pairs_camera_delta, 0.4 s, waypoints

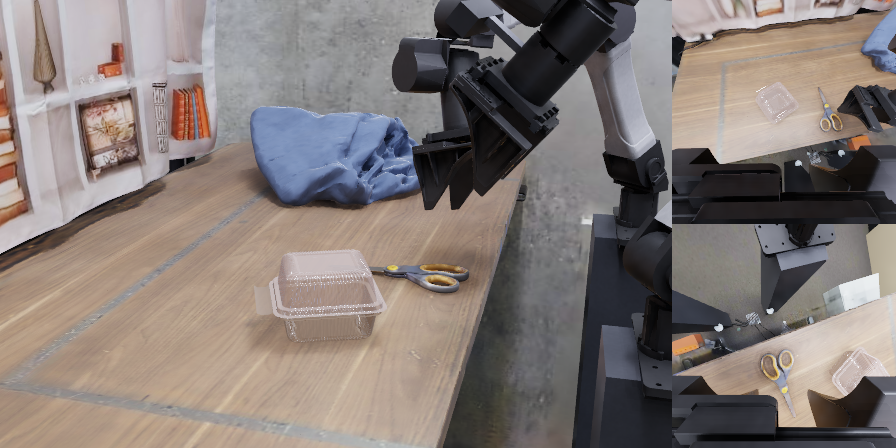R 146 -32 1126, 9 100 -4, -57 2 -82, 74. L 172 -51 877, -56 65 51, 45 -28 85, 74. Camera 419, -1 -95 -30

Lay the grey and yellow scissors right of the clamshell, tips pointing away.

R: position x=+6 y=-5 z=+4 rotation rx=-0.1 ry=+0.0 rz=+0.0 | L: position x=+0 y=+0 z=+0 rotation rx=+0.0 ry=+0.1 rz=-0.1 grip=+1
